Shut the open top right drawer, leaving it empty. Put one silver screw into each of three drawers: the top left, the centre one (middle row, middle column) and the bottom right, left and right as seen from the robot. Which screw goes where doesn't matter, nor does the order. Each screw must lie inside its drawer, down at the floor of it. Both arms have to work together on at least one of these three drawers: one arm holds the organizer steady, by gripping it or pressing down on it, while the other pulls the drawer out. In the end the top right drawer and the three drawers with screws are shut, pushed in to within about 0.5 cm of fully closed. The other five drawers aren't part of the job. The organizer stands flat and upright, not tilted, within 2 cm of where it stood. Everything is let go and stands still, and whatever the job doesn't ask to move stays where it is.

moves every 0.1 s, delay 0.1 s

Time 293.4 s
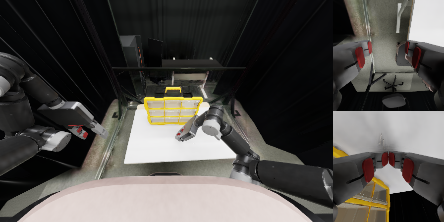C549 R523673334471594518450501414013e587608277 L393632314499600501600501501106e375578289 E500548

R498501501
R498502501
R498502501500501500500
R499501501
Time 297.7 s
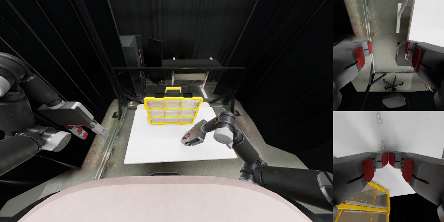C549 R534676327471594518448501414013e596614271 L393632314499600501600501501106e375578289 E500548

R503500498
R503500499
R502501499
R502500499
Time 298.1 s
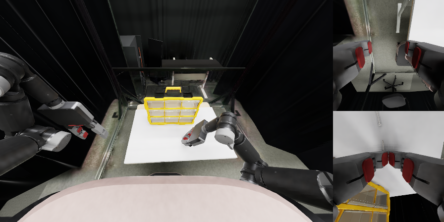C549 R535676327471594518448501414013e596614270 L393632314499600501600501501106e375578289 E500548

hold
hold
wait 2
R499496502 L505499503500499497491
R497491503 L510498507501499495491
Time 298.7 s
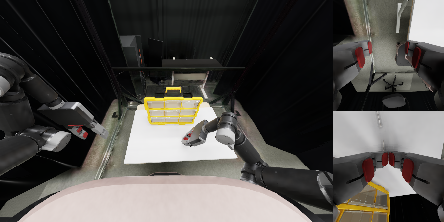C549 R536676327472594518448501414013e596614271 L394632314500600500600500501100e375578289 E500548

R497488504 L511498508501498494500e484492495
R497488504 L511498508501498494500e479490493
R497488505 L507498507501498495500
R497490504 L508498507501499495500
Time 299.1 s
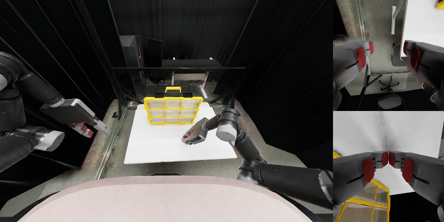C549 R535671328472594518449501414013e595612273 L398631318509600502600491504097e370576287 E500548

R499489505501499500500 L508498506501499495491
R501488507 L507498505501499496491e491497496
R502488508502498500500 L507499505501499496500e491497496
R502488507 L506499505501498496500
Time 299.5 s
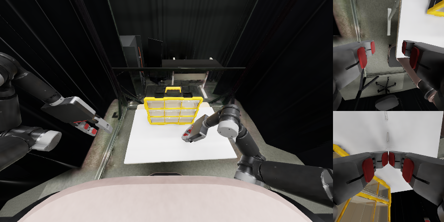C549 R534667330471594519450502414013e594609276 L402630321515599504599484505088e368575286 E500548

R503488507501498500500 L508499506501498495500
R502487508502498500500 L508499506500499496500
R502487508 L508498506500499496500
R502488507502498500500 L508498506501499495500
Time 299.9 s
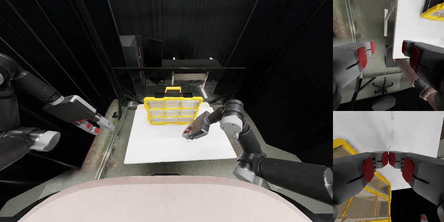C549 R535662333471594520452504412013e594607279 L405630323522598505597478506088e367576285 E500548

R502488507 L507499505501499495491
R502488506501498499500 L507499505501499496491
R502487507502498499500 L508499506501499496500
R502487508 L508499506501499496500
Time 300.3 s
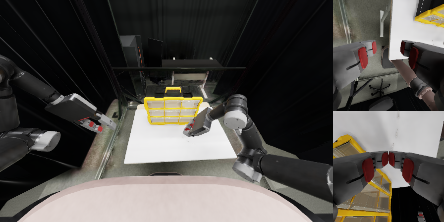C549 R536656336471593522455506411013e594603282 L409629325528596507596471507080e367577285 E500548

R502488507501498500500 L508499506500498496500
R502488507502498500500 L508498506500498495500
R502488507502498500500 L508498505501499495500
R502488507 L508499505501499496500
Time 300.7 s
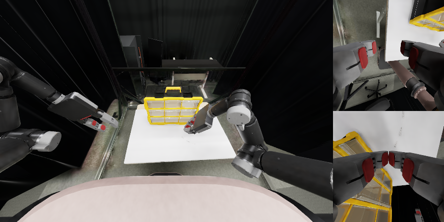C549 R537651339470593523457508410013e594600285 L412629328534594509593465509080e367578284 E500548

R503487507501498500500 L508499506501499496491
R502486506502497500500 L508498506501499495491
R502486506502498500500 L508499506501499495500
R502487506502498500500 L508499506501499495500
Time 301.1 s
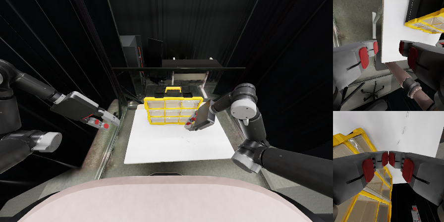C549 R538646342470592524460510409013e594597288 L416628331540591511591459510072e367580283 E500548

R502487505502497500500 L509499505500499496500
R502487505502497500500 L509499505500498496500
R502487506502498500500 L509499506501499495500
R502490505502499500500 L506499505501499496500
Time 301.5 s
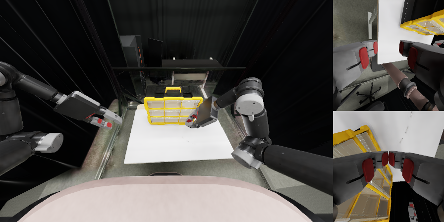C549 R538640344469591525464513408013e595593290 L419628333546588512587453511072e367581283 E500548

R502489503503497500500 L507499504501499496490
R502487503503496500500 L509499505501499495490
R502486504503496499500 L510500505501499495500
R502486503504495499500 L511500505500498495500
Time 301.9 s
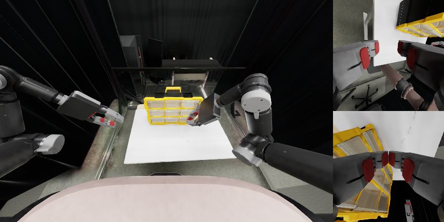C549 R540635346468591527469517407013e596591291 L423627335552584515583446512063e368584281 E500548

R502486503504495500500 L511499505500498494500
R502486503504496500500 L510499506501499494500
R501489503503497500500 L508500505501499496500
R501489503503496500500 L509501504501499497500
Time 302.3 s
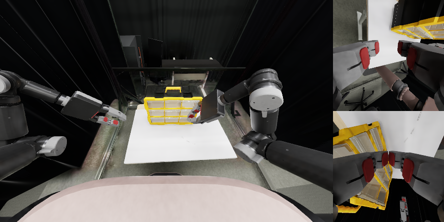C549 R540630347466589530474522406013e597589292 L427627338558580517579440513063e369587280 E500548

R502487502503496500500 L512501504501500497500
R502486502503496500500 L513500504501499497500
R502486503504496499500 L514500504502499496500
R502486503504496499500 L514501504502500496500
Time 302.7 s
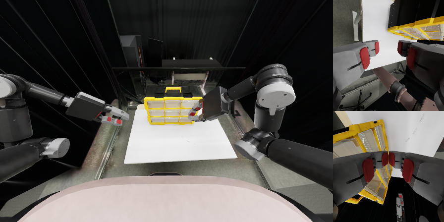C549 R541625347465588532480526406013e598586294 L432627339561577519576436512063e370590280 E500548

R501486502503495500500 L513501504501500497500
R502488502503496500500 L512501503501499497500
R502488502503497500500e497496501 L512501503502500497500
R501488502503496500500e497496502 L513502502502500498500
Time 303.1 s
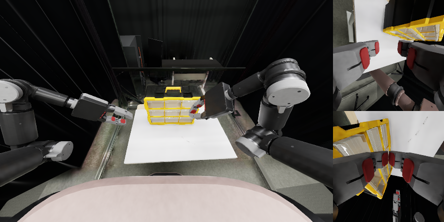C549 R542620348463587534486531406013e600583295 L438627341565573521573432511063e373593278 E500548

R500487502503496500500 L514502502502500498500
R502488502503496500500 L515502502501500498500
R502488502503496500500 L514503501501500498500
R502488502503497499500 L514502501502500497500
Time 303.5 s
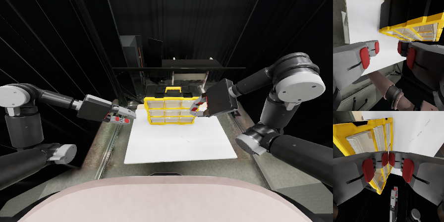C549 R542614349461585535492535407013e600581296 L444628342567570523570430510063e375597277 E500548

R501487502504496499500 L514502502502500497500
R501489502503496500500 L512502501
R502490502502497500500 L512502501501500499500
R502489502503497500500 L513503501501499498500
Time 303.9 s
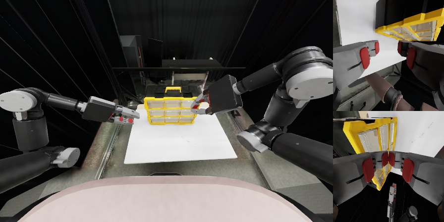C549 R543609350460584537498540408013e601579297 L449628343569568525568427508063e378600276 E500548

R501488502503496500500 L514503501502499497500
R501488502503496500500 L514503501502500498500
R502488502503497500500 L514503501501500498500
R502488502503497500500 L514502501501500498500
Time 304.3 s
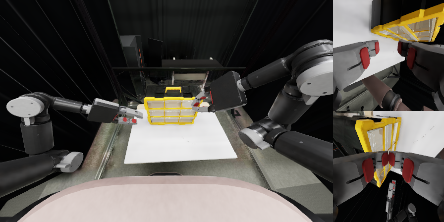C549 R543605351458582539503544410013e602576297 L455629344571565527566425507063e381604274 E500548

R502488502503496500500 L514502501502500498500
R501490502503496499500 L513502501502500498500
R501490503503497499500 L513503501501500498500
R501490503503497500500 L513502501501500498500
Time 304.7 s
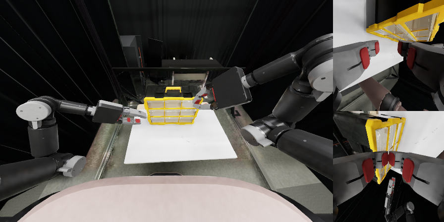C549 R544600351456580540508548412013e604573298 L461630345573562529563423505063e384607272 E500548

R501490503503496500500 L514502501502500497500
R501491504503496500500 L514503501502500497500
R501491504503497500500 L514503501
R501491504503497500500 L514502501501500498500e514506496
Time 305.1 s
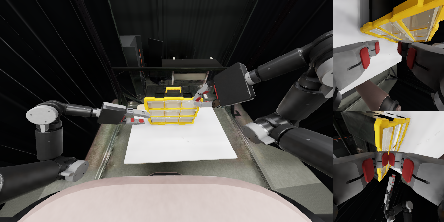C549 R544596353454579541513552415013e605571298 L466631346575558530560420503063e388610270 E500548

R501490504503496500500 L514502501502500497500e515508494
R501491503502496500500 L513502501
R501493503502497500514e498497500 L513502501501500498500
R501495503503497499514e498500500 L514502501502500498500
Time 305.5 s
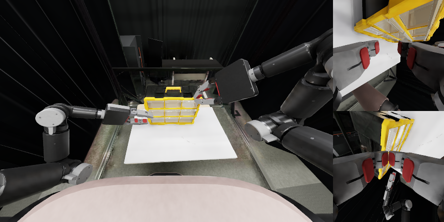C549 R545592354451577542518555419022e607569298 L473631347577555532558418501063e393613267 E500548

R500495503503496500500 L514503501502500498500
R500495503503496500500 L514502501502500498500
R501495503503497500500 L514502501501500498500
R501495503503496500500 L514503501501500497500
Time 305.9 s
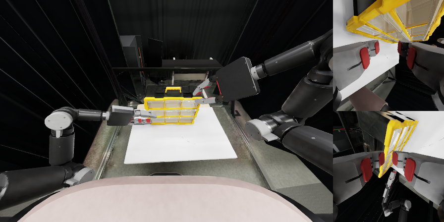C549 R545590356450575542522559422027e607569298 L478632347579552534555417499063e396615265 E500548

R500495504503496500500 L514503501502500497500
R500495503503497499500 L512503500
R501495503503497499511 L513502500501500498500
R500495504503496500510 L514502501
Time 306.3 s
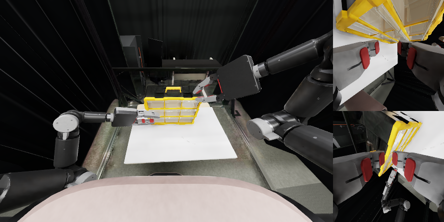C549 R545588357448574543527562426030e608568298 L483633348580548535552415497063e400616263 E500548

R500496505503496500500 L514503501501499498500
R501496505503497500500 L514502502502499498500e514504491
R500495504502497500500 L514503501502500498500
R500495504502496500500 L515502501502500497500
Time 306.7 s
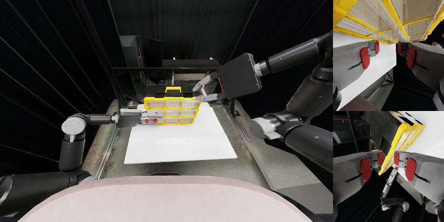C549 R545586359445572543531565431037e610568298 L489634349581545537550414496063e404618260 E500548

R501495504503496500500 L514503500
R501496504503497500500 L512503500501500498500
R500496504503497500511 L513502501501500498500
R500496504503497500512 L514502501501500498500
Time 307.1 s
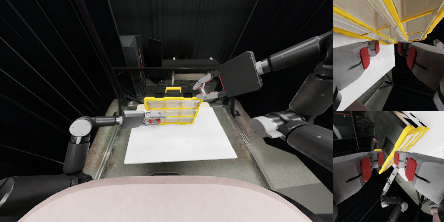C549 R545584360443570543535568435040e611567298 L495635350583542538547412494063e408619257 E500548

R500496504503496499500 L514502501502500497500
R500496505503496499500 L514503501502500497500
R500496505502497500500 L514503501
R500497504502497500500 L514502501501500498500
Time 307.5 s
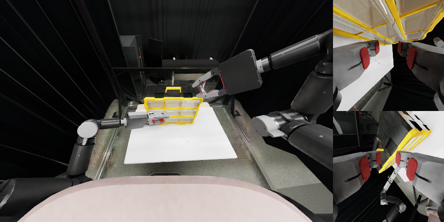C549 R545582362441569543539570441047e612566298 L500635351584538539544411492063e411620255 E500548

R501496505503496500500 L514502501502500497500
R501496504503496500500 L512503501
R500497505503497500500 L512502501501500498500e497502497
R500498507503497500500 L514501501502500498500e496503496
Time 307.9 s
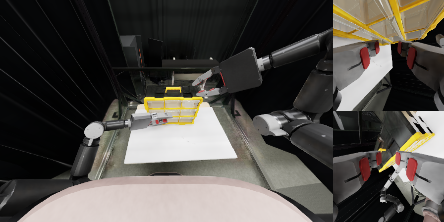C549 R545581364439567543542573446047e614565298 L506636352585534540541409490063e413620253 E500548

R500498507503496500500 L514505500502500498500
R500498507502496499500 L514503501
R500498507502497499500 L514503501501500498500
R500497507503497500500 L514501501502500497500e498502498
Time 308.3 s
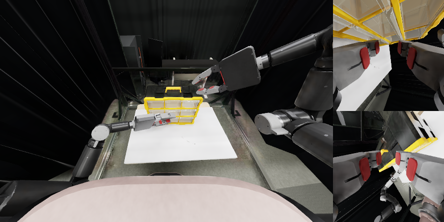C549 R545580367437565542545575451047e615564297 L512637353586531541539409487063e413621252 E500548

R500498508503496500500 L514503501e496502498
R500498507503497500500 L512504500501500499500
R501499507502497500500 L512502500502500498500
R500500508503496500500 L513502501502499497500
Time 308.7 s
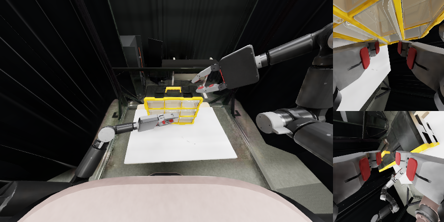C549 R545579370435564541548577457047e615563297 L517638353587527542536408485063e414621252 E500548

R500499508503496500500 L514503501
R500499508503496500500 L514503501501500498500e496500504
R500499509503497500500 L514501502502500498500e493500505
R500500509502497500500 L514504500502500498500
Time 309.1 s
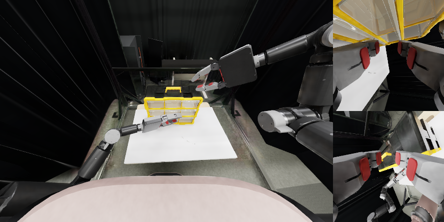C549 R545579374433562540551578464047e616561297 L523639354587523544533407483063e415621251 E500548

R500499508502496500500 L514503500
R500499507503497500500 L512502501501500498500
R501499504 L511501502e497499506
L510502501501500498500e496499506
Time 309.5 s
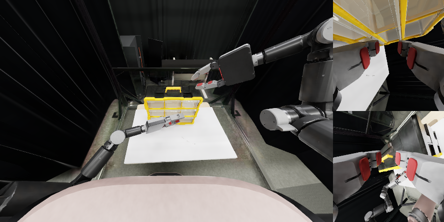C549 R545579377431560540552580469047e617559297 L528640355587519544530407481063e415621252 E500548

L509502500
L509502501501500499500
L508500501
L507501500500500499500
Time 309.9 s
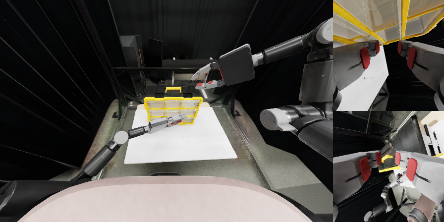C549 R545579377431560540552580469047e617559297 L532640355588517545529406480063e415620254 E500548

L506501501501500498500e494499507
L506500501e493499507
L505502500
L505501500
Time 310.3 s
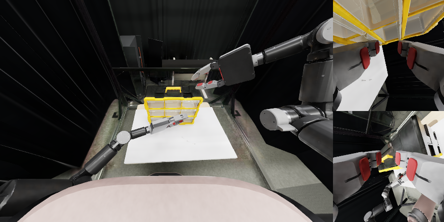C549 R545579377431560540552580469047e617559297 L535640355588515545527406479063e414620256 E500548

L504501500501500499500
L503500500
L503500500
L503500501
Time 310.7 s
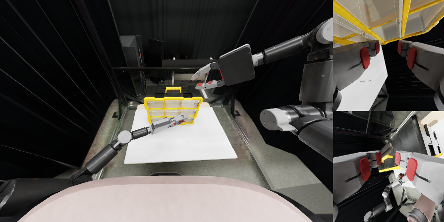C549 R545579377431560540552580469047e617559297 L536641356588514545526406478063e414619257 E500548

L503500500e495498506
L503500500e494499506
L503501499501500499500
L502501500
